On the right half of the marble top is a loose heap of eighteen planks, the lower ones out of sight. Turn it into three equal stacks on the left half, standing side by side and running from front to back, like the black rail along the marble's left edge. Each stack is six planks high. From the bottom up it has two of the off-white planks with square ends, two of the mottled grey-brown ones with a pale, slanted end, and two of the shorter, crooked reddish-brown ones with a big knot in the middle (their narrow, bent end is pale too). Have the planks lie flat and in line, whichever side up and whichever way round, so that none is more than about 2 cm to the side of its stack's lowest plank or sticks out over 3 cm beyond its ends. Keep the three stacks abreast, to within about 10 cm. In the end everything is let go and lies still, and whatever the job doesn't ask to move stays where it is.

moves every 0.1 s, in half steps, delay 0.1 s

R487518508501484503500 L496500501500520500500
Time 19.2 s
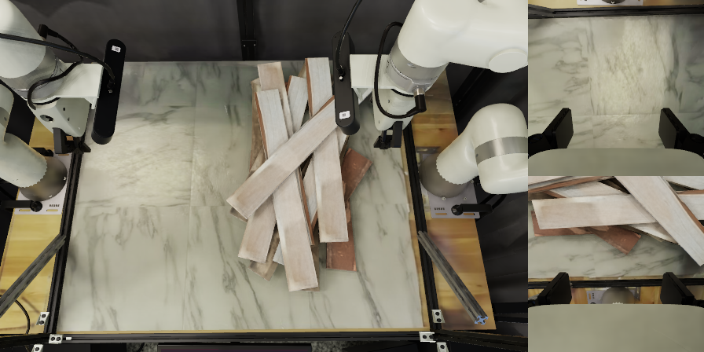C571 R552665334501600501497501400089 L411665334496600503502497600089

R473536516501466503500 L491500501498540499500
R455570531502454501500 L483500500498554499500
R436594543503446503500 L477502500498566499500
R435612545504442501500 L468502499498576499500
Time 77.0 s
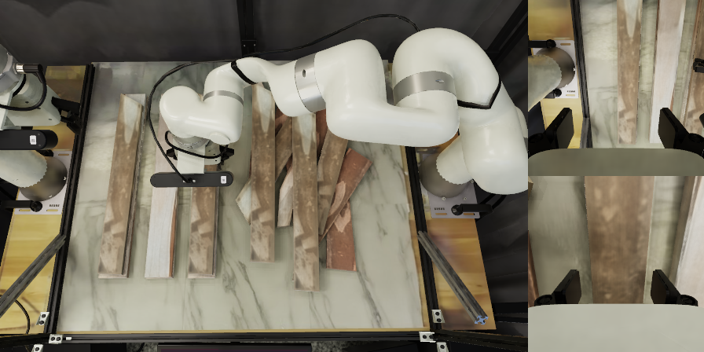C571 R459726339500600500600500500074 L395666334500600500600500499088

R608464471501500498510
R627490467
R638502464501502496500
R635502467
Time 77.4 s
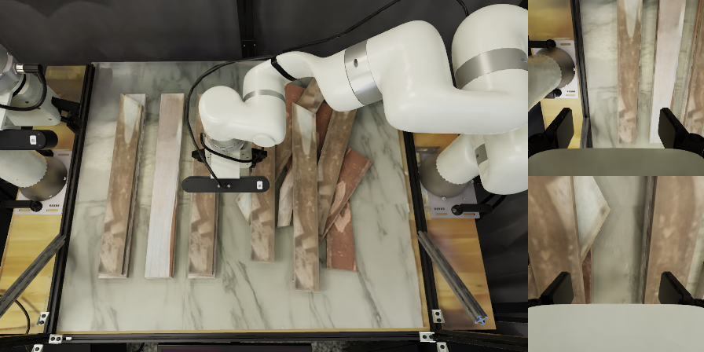C571 R480718333498600501600502499086 L395666334500600500600500499088

R635502467
R635500467501502496500
R628504467
R621508469
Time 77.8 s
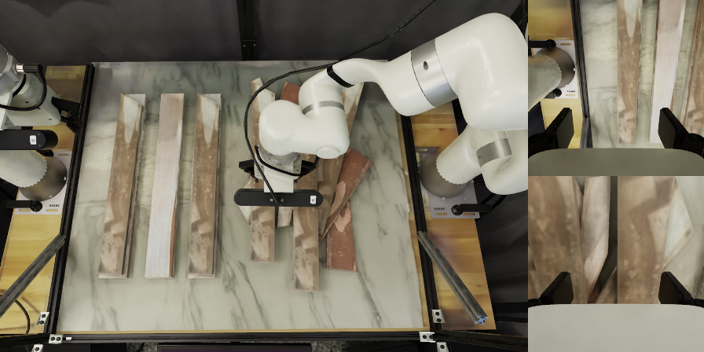C571 R507718326499600501600501497086 L395666334500600500600500499088

R587518482
R552526491
R525518496
R509506499
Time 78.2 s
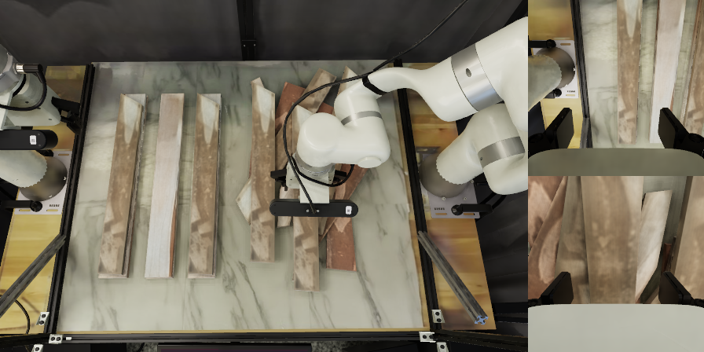C571 R522721322500600501600500498086 L395666334500600500600500499088

hold
hold
R500516500502500501500
R500534500
R506538500
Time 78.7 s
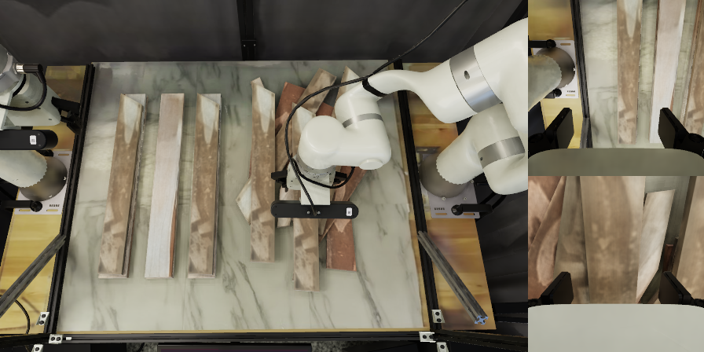C571 R522723322499600502600501498086 L395666334500600500600500499088

R506532500
R503520499
R504514501
R502506501501500498465
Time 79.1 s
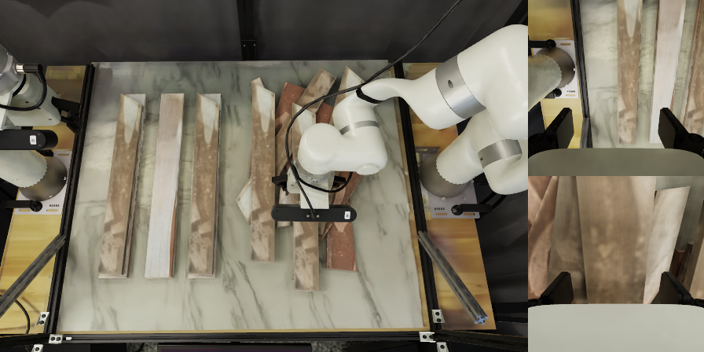C571 R522728322500600502600500498086 L395666334500600500600500499088

R502504501501500498465
R500502500500500500475
R500500500500500500492
R500500500500500500492
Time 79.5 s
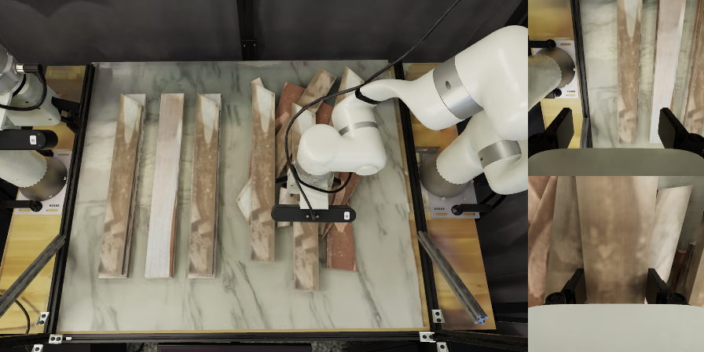C571 R522729322500600502600500498061 L395666334500600500600500499088

R500502500500500500492
R500482500
R500464500
R463442504
R431432509
R390454516
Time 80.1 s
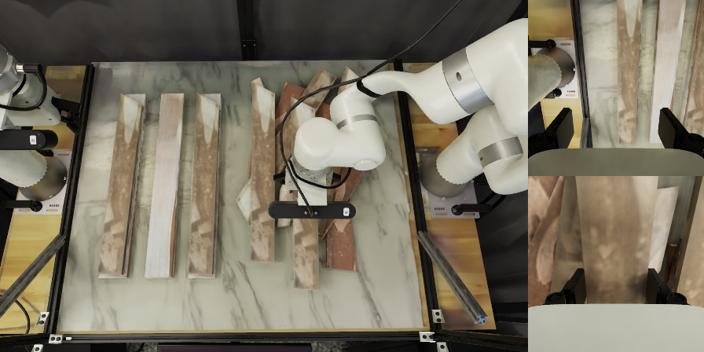C571 R519721322502600503600498498061 L395666334500600500600500499088

R368482519499498504490
R364496519
R361496520497500503490
R358496522
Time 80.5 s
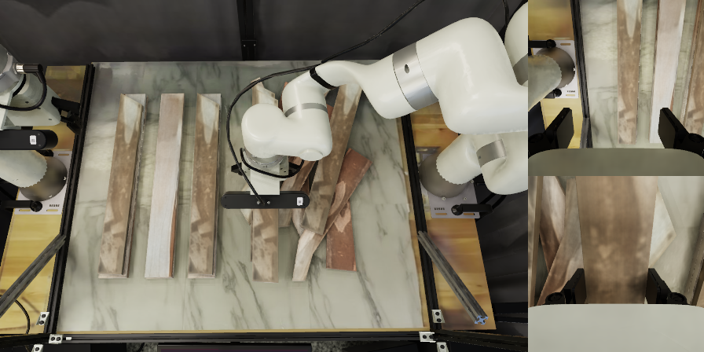C571 R494718326501600502600499499061 L395666334500600500600500499088

R360496522499498502490
R364500519
R368506519
R413520511
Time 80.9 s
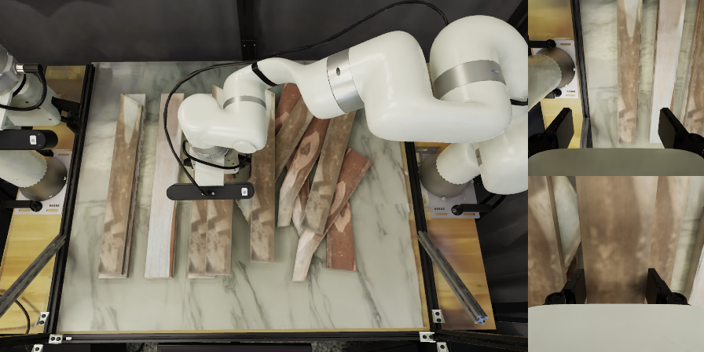C571 R467719331502600501600498500061 L395666334500600500600500499088

R451528506
R480518501
R493504502
R497496501
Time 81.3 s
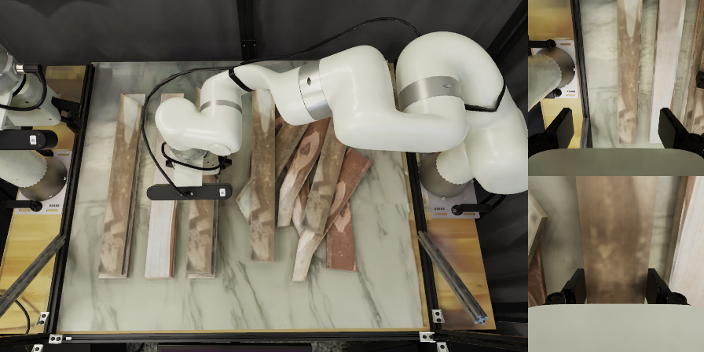C571 R458724332501600501600499500061 L395666334500600500600500499088

R497496501
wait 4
R500510500
R500522500497500501490
R502528501
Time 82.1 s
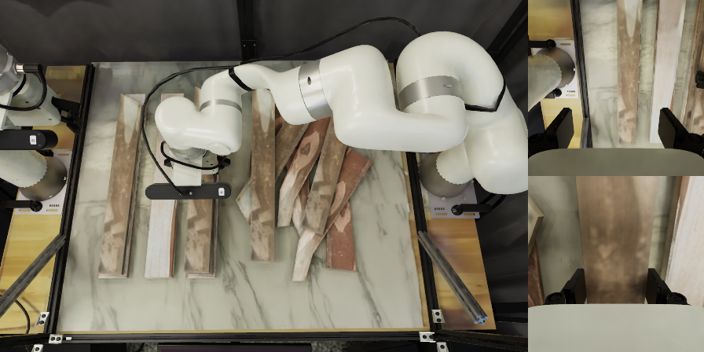C571 R457724332499600501600501500061 L395666334500600500600500499088

R504528501
R503514499501500498514
R503506499501500498513
R500502500500500500510
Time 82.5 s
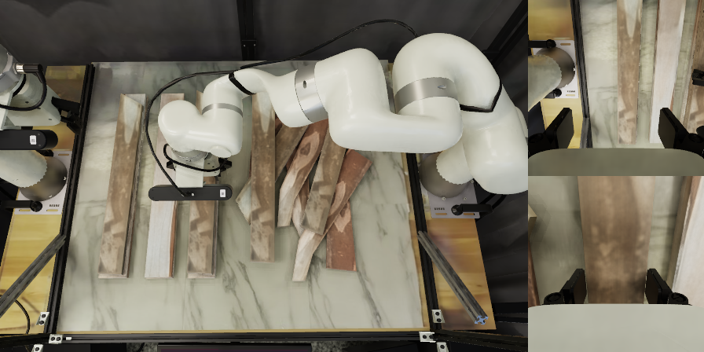C571 R458728332500600500600500500062 L395666334500600500600500499088

hold
R504480499
R508458501
R550450516499504502514
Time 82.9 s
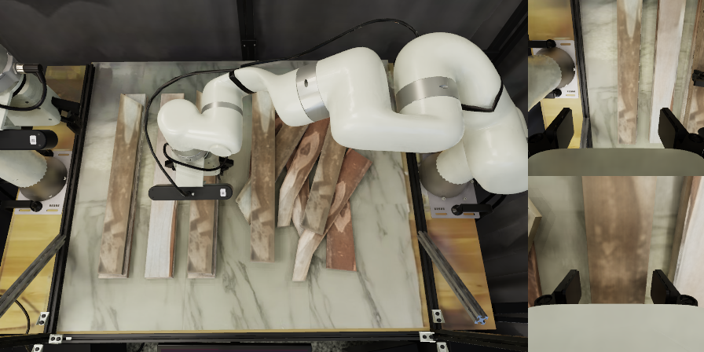C571 R458725332500600500600500500072 L395666334500600500600500499088

R597460531500506500514
R635486540501510496510
R643506540501514498500
R649514541499514496500
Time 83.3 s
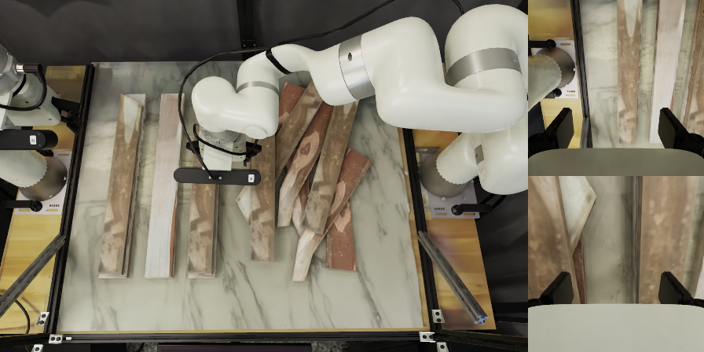C571 R477717339498600500600502494086 L395666334500600500600500499088

R650514539499516496500
R647512540499516496500
R647510540499516496500
R643510539499516497500
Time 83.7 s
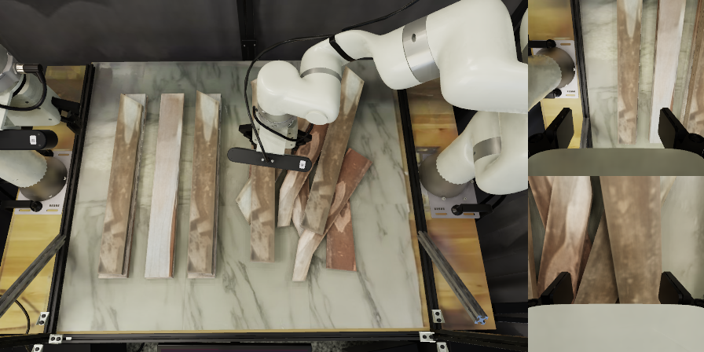C571 R507719348500600500598500482086 L395666334500600500600500499088

R643510539499514497500
R640512537499514497500
R634514535500512500500
R596524524500508500500
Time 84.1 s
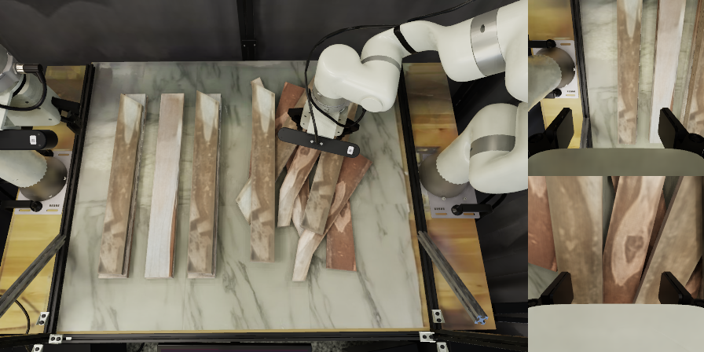C571 R535720357500600500596500472086 L395666334500600500600500499088

R560532511
R528522504
R511508500
hold
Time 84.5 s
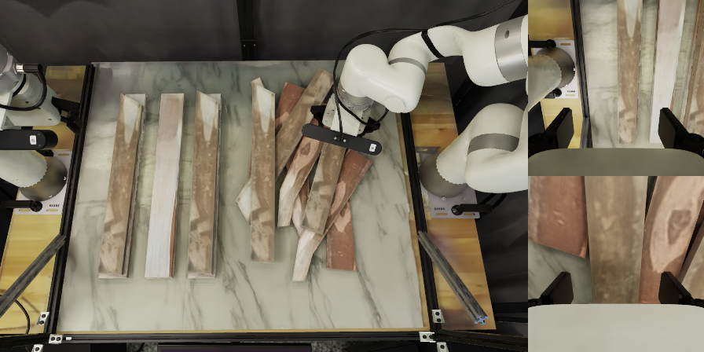C571 R546724360500600500595500470086 L395666334500600500600500499088

hold
R503518499
R503536499501500498500
R505540498
R505534498
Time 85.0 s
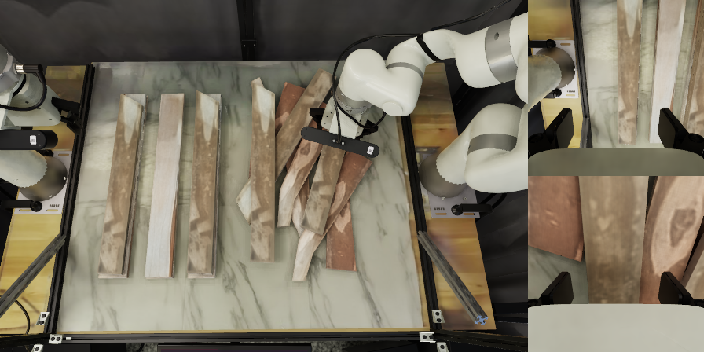C571 R545729360500600500595500469086 L395666334500600500600500499088

R505522498
R505514498
R501506498501500498466
R501502498501500498466
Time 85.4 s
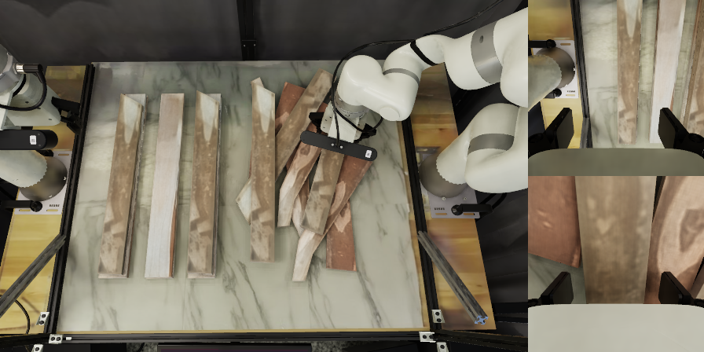C571 R546732360501600500595499469082 L395666334500600500600500499088

R500500500500500500475
R500500500500500500492
R500500500500500500492
R500500500500500500492
R500482500
R500466500
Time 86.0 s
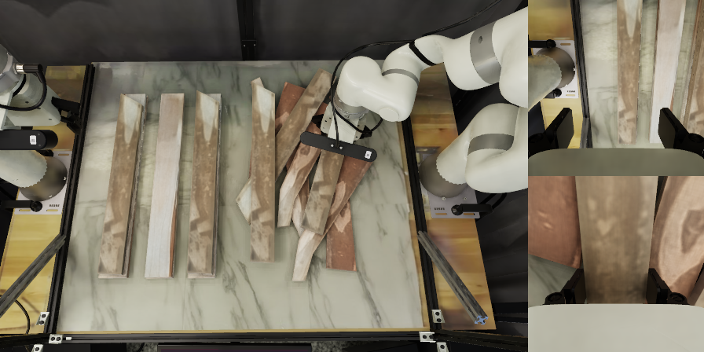C571 R546732359502600500595498469061 L395666334500600500600500499088

R473436499
R453418494501498503490
R404440489502494507490
R373476482502492507490
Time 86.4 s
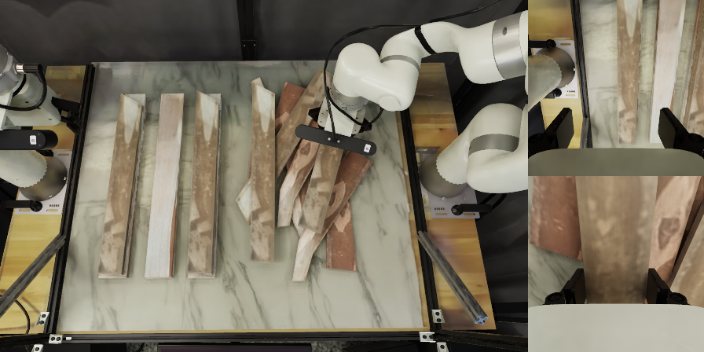C571 R540720358502600500595498470061 L395666334500600500600500499088

R370496477501490504490
R368496478500488506490
R368496478500488506490
R366496477502488507490
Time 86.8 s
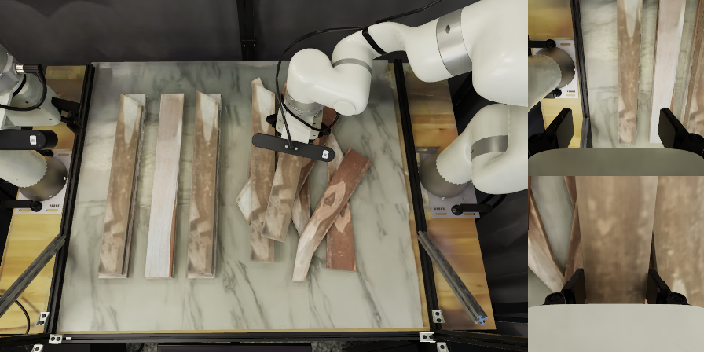C571 R513719353498600500597502478061 L395666334500600500600500499088

R366498477502486507490
R366498477500486506490
R366496477500488506490
R364494477502488507490
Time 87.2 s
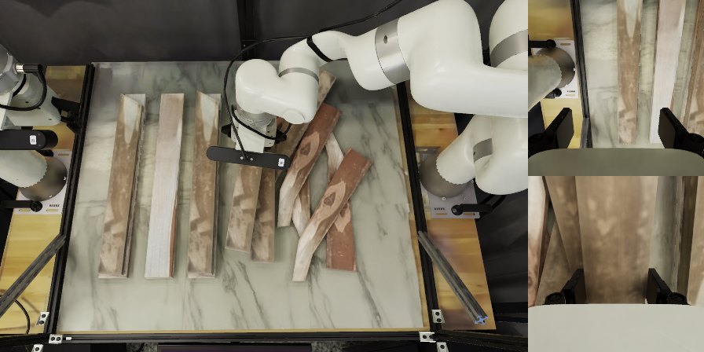C571 R486719348494600500599506488061 L395666334500600500600500499088

R364494477502488507490
R364494477501488509490
R364494477501490509490
R364494477500492506490
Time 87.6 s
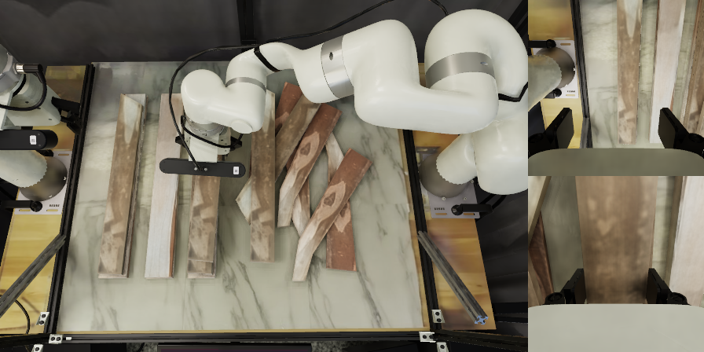C571 R459719343491600501599509496061 L395666334500600500600500499088

R368500478501494504490
R371508479500498506490
R414520486500498506490
R451526493500500506490
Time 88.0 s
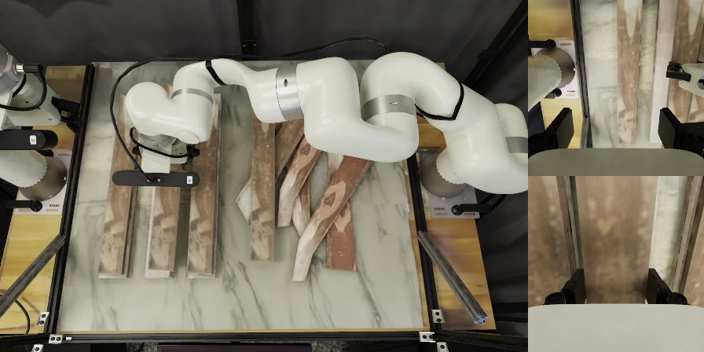C571 R436723338490599500599510500061 L395666334500600500600500499088

R480512497
R492502497
R496494499
R498496499
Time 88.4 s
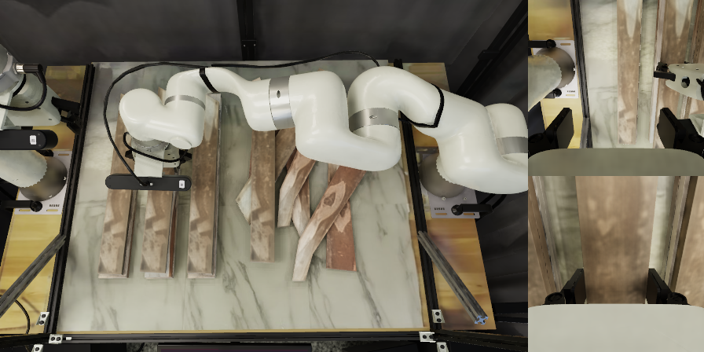C571 R432726338488599500599512500061 L395666334500600500600500499088

R500496500
R500496500
hold
hold
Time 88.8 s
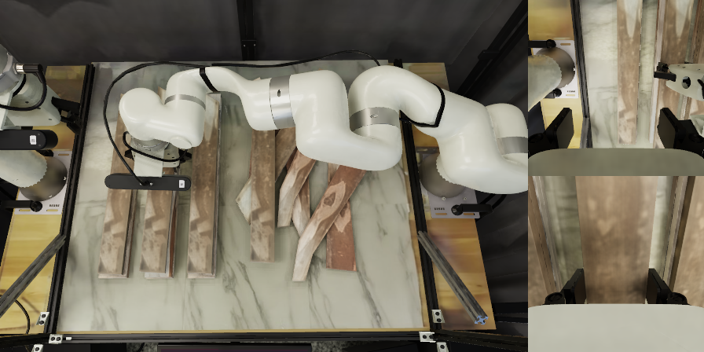C571 R432725338488599500599512500061 L395666334500600500600500499088

hold
R500512500
R500524500
R502530501
R503528499
